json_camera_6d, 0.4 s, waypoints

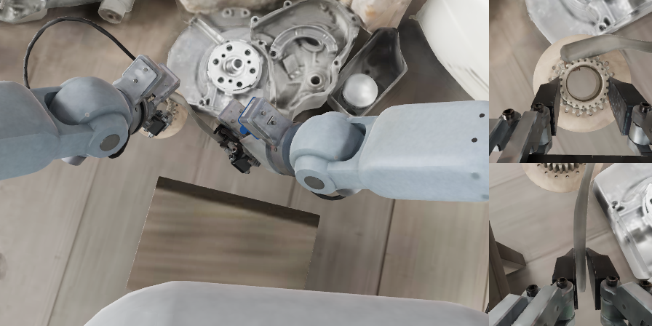R -35 -37 1095, -47 -8 88, 56 -79 23, 10. L -142 -94 1101, 15 -13 98, 73 68 -3, 38. Camera 1186, 0 -28 -96
{"right": {"position": [-0.035, -0.037, 1.095], "rotation": [-0.679, -0.603, -0.419, 0.562, -0.794, 0.231], "gripper": 0.010}, "left": {"position": [-0.142, -0.094, 1.101], "rotation": [0.667, -0.718, -0.199, 0.729, 0.684, -0.027], "gripper": 0.038}}

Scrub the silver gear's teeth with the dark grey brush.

{"right": {"position": [-0.053, -0.042, 1.093], "rotation": [-0.679, -0.600, -0.423, 0.554, -0.797, 0.241], "gripper": 0.000}, "left": {"position": [-0.142, -0.095, 1.101], "rotation": [0.667, -0.717, -0.200, 0.728, 0.685, -0.027], "gripper": 0.020}}
